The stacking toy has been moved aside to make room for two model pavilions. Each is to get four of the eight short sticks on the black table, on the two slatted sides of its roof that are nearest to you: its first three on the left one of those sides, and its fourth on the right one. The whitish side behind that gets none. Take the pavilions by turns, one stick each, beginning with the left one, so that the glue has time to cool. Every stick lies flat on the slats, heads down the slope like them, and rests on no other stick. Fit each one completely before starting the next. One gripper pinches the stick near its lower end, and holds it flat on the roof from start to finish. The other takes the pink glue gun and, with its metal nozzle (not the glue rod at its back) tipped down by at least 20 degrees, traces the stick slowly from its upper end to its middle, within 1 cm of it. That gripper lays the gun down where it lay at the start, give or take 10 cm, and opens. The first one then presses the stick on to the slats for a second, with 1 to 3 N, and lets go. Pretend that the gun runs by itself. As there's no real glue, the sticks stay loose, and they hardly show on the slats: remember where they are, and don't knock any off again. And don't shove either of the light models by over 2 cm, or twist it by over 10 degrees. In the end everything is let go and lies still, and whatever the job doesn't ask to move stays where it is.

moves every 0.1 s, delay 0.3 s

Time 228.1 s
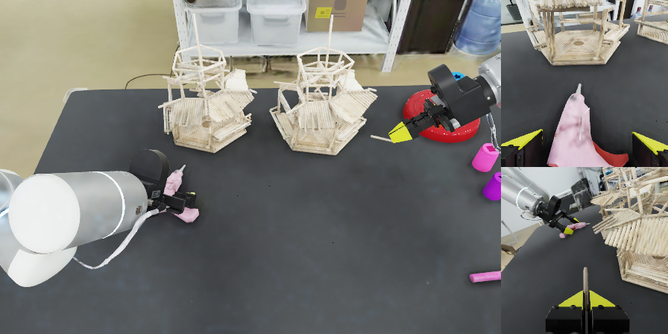C548 R568647402415551488508536593003e671607292 L457670387525571566594500465085e418542302

R495491512494516499500
R495492513493516499500
R491494513494514499500e499492501
R488497514495513499500e496493505
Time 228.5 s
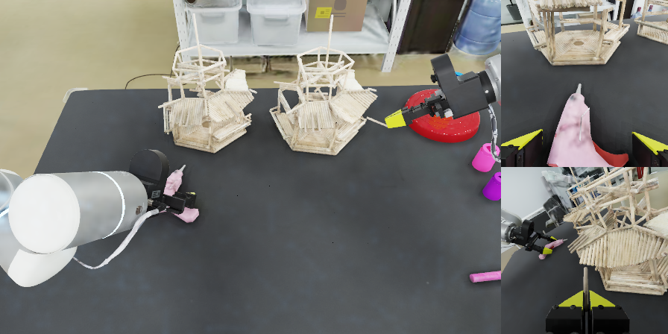C548 R567643409413550505531545584003e673604290 L457670387525571566594500465085e418542302

R485501511497510500500
R486505508498506499500
R489505507498504499500
R491503507498503500500
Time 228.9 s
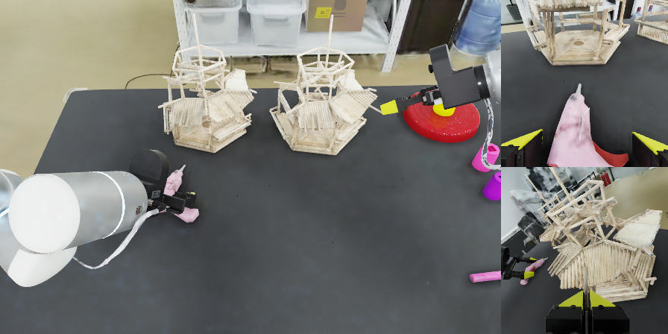C548 R565641415416551520548552571003e673601291 L457670387525571566594500465085e418542302

R493501504
R494501503500502500500
R495500505
R494502503499502500500
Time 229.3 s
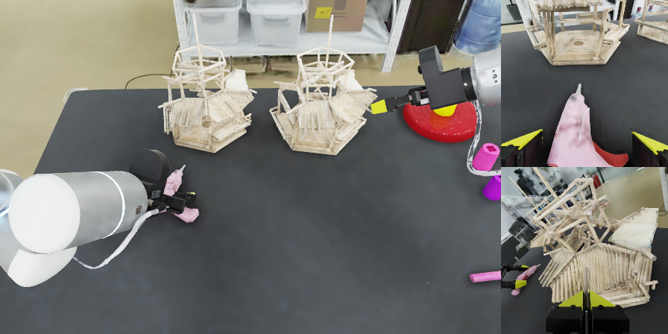C548 R561643418418552523552553566003e670600293 L457670387525571566594500465085e418542302

R494501504
R494501504499502500500
R495500503
R496499502
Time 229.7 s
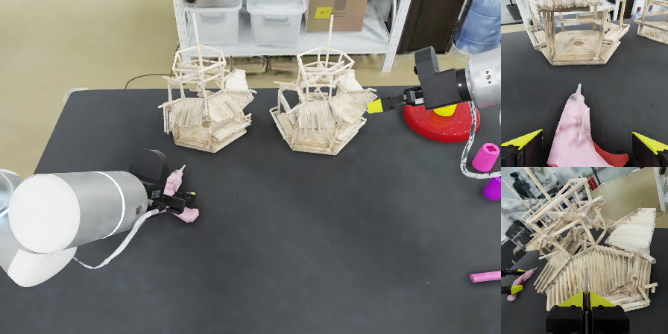C548 R560644420418552526555554564003e669600294 L457670387525571566594500465085e418542302

R498498501
R498498501
R499498501
R499498501
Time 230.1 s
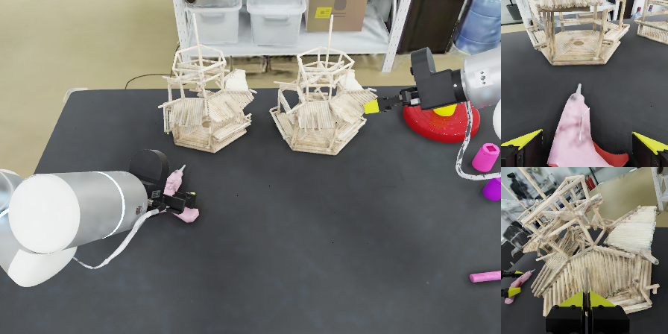C548 R559645420419552526555554563003e668600295 L457670387525571566594500465085e418542302

R500498501
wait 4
R499502501 L500500500500500500460
R499504502500499500500 L500500500500500500460
R499505501 L500500500500500500460
R499504501 L500500500500500500460
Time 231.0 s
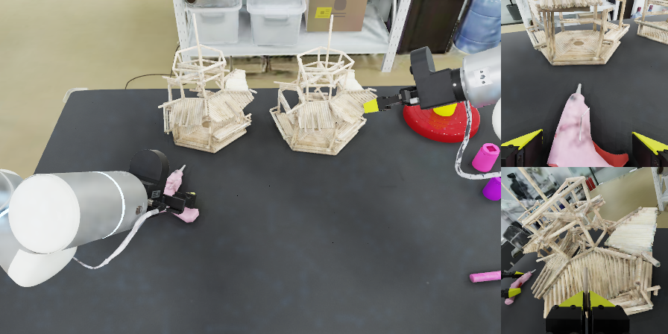C548 R558644421419552527556554563003e668600295 L457670387525571566594500465078e418542302

R499503501 L500500500500500500460
R500503501 L500500500500500500460
R500502500 L505494499
L511488498499501501490
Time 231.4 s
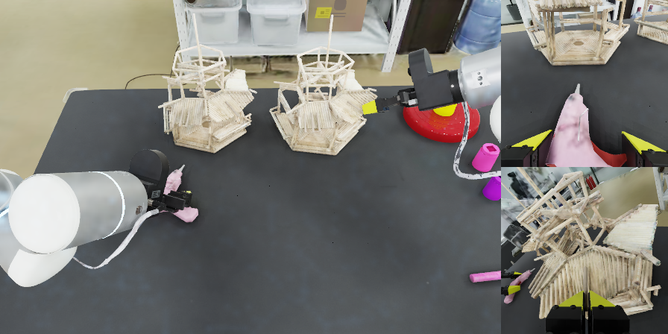C548 R558646421419552526555555563003e668601296 L457670387525571566594500465066e418542302

L520478496499502501490
L527469497499502501490
L526471497499502501490
L529470498499503501490
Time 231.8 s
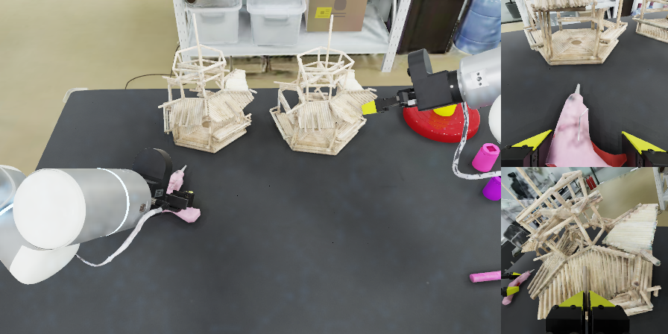C548 R558646421419552526555555563003e668601296 L459668386523573565594501465066e418539300

L530472499498503502490
L535468501498504502490
L526476501499503500490
L527478503498503500490
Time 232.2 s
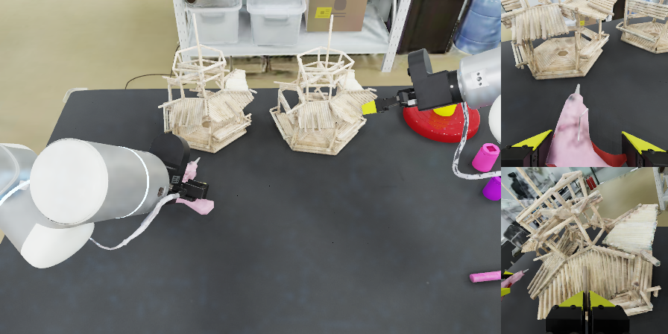C548 R558646421419552526555554563003e668601296 L468660385522576561593504462066e415533293

L528482505496503504490
L537474508497504503490
L529477507499503501490
L527480508498503501490
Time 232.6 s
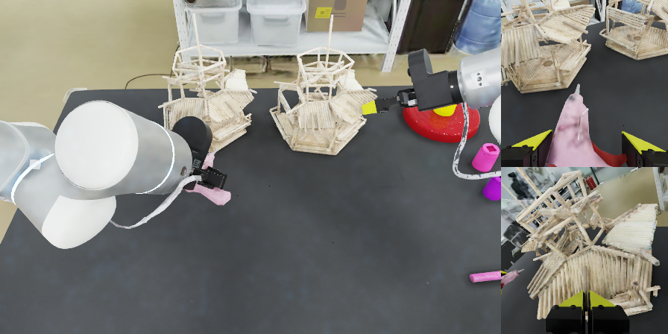C548 R558646421419552526555554563003e668601296 L477654385520580556591506458066e412529288

L528484510496504504490
L537478513497505504490
L530482510499504502490
L530483509498503502490
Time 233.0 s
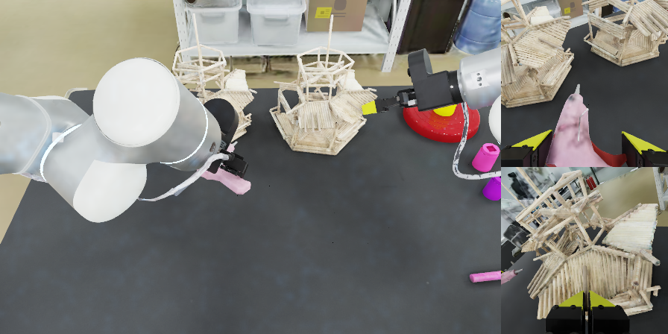C548 R558646421419552526555554563003e668601296 L487648387518584551588509454066e414528287

L530485509495504505490
L538479513496505505490
L530482510499503502490
L529484510499503502490
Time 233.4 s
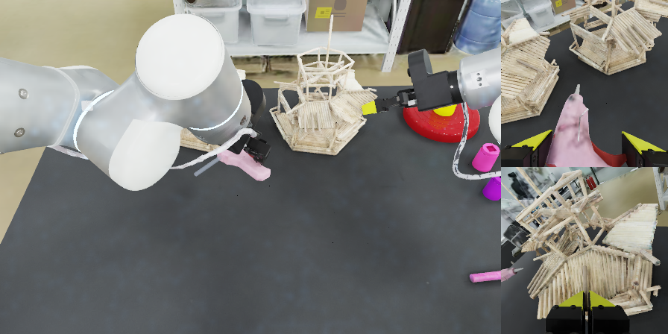C548 R558646421419552526555554563003e668601296 L496643391515588545586511449066e418528288

L529486510496504505490
L538480513496505505490
L531482510499504502490
L529483510499503502490
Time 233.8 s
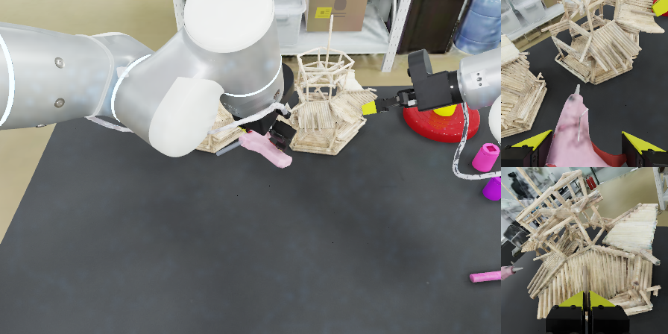C548 R558646421419552526555554563003e668601296 L506638394512592539582513445066e424529290

L528486510496504505490
L537481514496505505490
L531483511498503502490
L529488514499503502490
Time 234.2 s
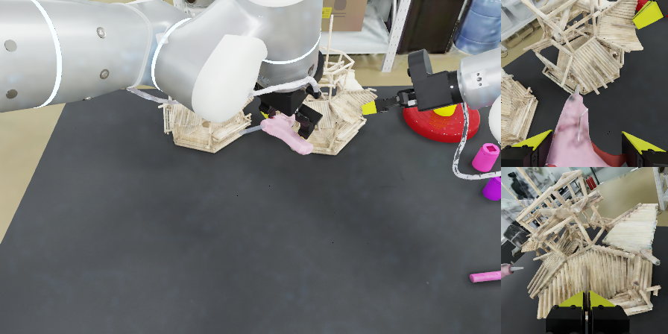C548 R558646421419552526555554563003e668601296 L517634397508594533578515440066e433532292

L528493516497503504490
L531493518497503504490
L529496518498503503490
L522499517498502502490
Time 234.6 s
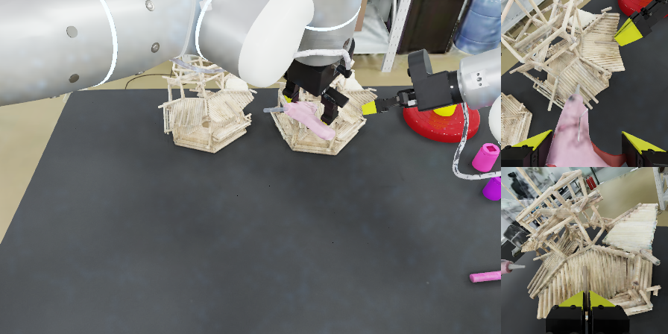C548 R558646421419552526555554563003e668601296 L527629401503596527574516435066e443536295

L516502515
L513502513499501501490
L510501510
L507500507
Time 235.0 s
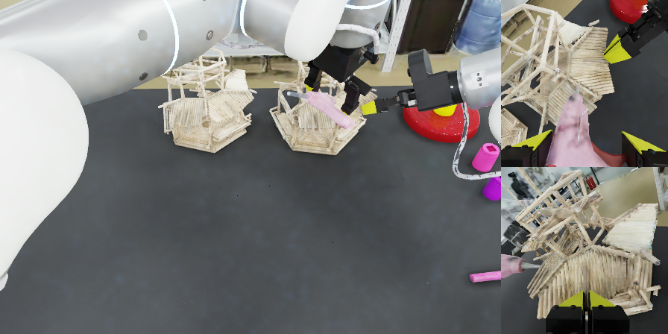C548 R558646421419552526555554563003e668601296 L536629406500597523571516431066e454544299

L505501505500501500490
L504501505
L505502505
L504502505499500500490
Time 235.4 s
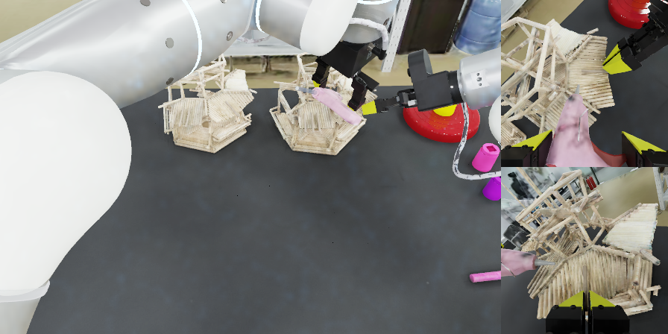C548 R558646421419552526555554563003e668601296 L539629409499598522570517430066e458550302

L504502504
L504502505499500501490
L503501503
L503500503
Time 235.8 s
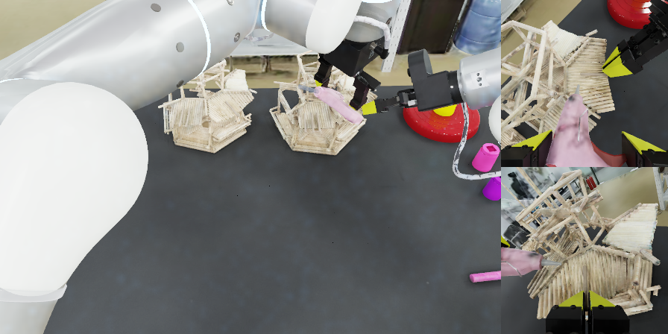C548 R558646421419552526555554563003e668601296 L540630410498598521569516430066e460552303

L500499502
L499499502
hold
hold
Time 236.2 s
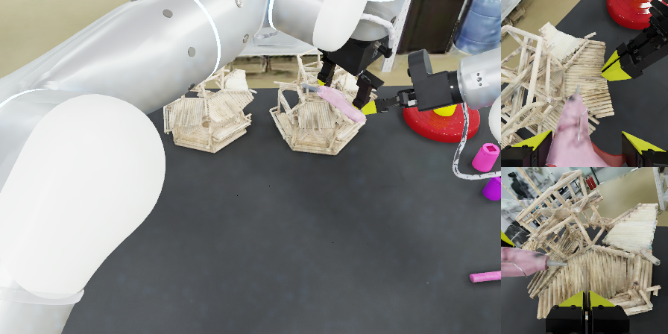C548 R558646421419552526555554563003e668601296 L542631411497598520569516429066e462555304

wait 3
L501502501
L501504501
L502506502
L503507503
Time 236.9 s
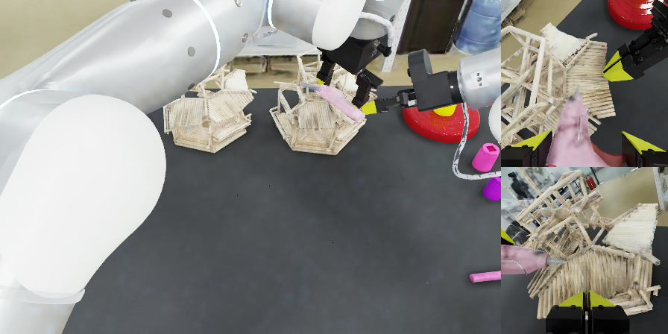C548 R558646421419552526555554563003e668601296 L542630412497598520569516430066e463555304

L503506503
L503505502
L502502501
L501501501
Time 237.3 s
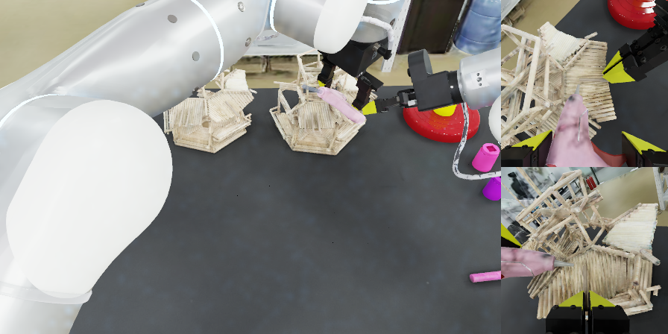C548 R558646421419552526555554563003e668601296 L542632412497598520569516430066e463557304

L501500500
L502500499
L503500498501499499490
L504501497
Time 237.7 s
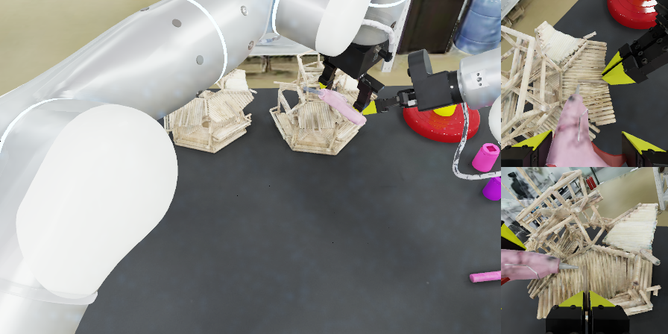C548 R558646421419552526555554563003e668601296 L543634413497598520569516430066e464558305

L503501495
L503499496
L503498497500499500490
L503498497
L504498498501499500490
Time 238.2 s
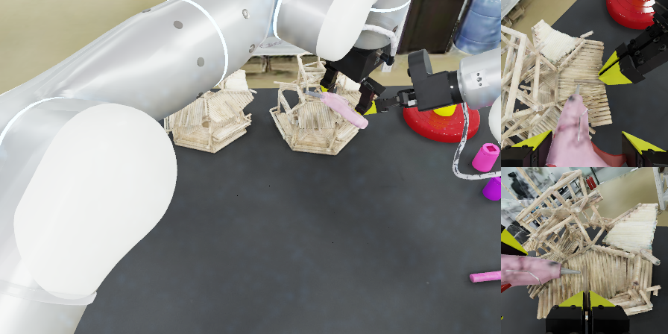C548 R558646421419552526555554563003e668601296 L544635412498598520570516430066e464558304

L505499497
L505500496501499500490
L504501496
L503501496
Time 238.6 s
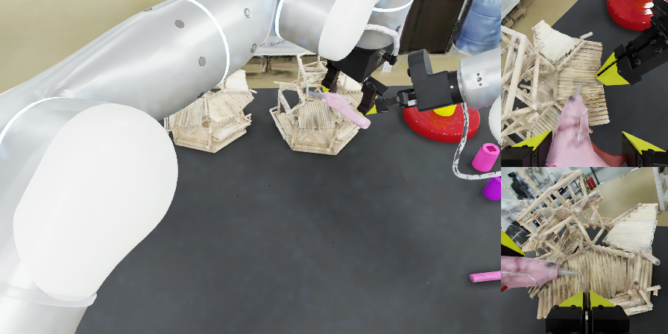C548 R558646421419552526555554563003e668601296 L545634411498598521571516431066e464557304

L504501497500499500490
L504501497
L504500497
L504499496501499499490
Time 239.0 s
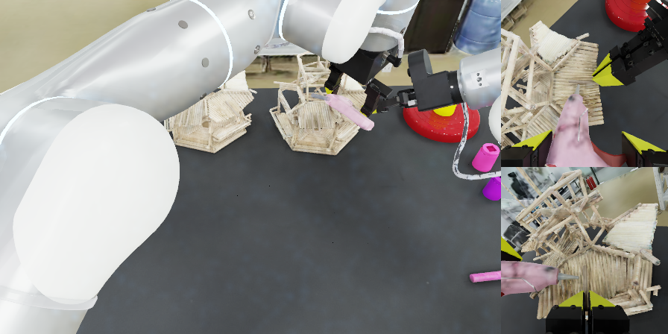C548 R558646421419552526555554563003e668601296 L546634410497598521572516432066e465557304

L504499496
L503500496
L503499497500499500490
L504499497
